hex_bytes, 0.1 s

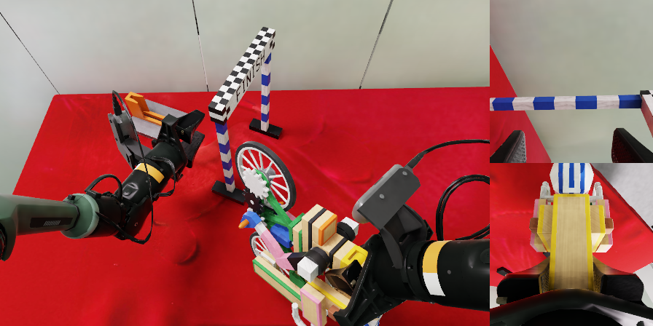R 111 448 113, -44 87 24, -72 -18 -67, 31. L -110 513 397, 51 14 85, 14 -99 8, 51. Camera 693, -3 85 52, 100 4 0

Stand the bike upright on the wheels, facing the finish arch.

7F37F47F77D78228F3FFF8008008008008008007B2
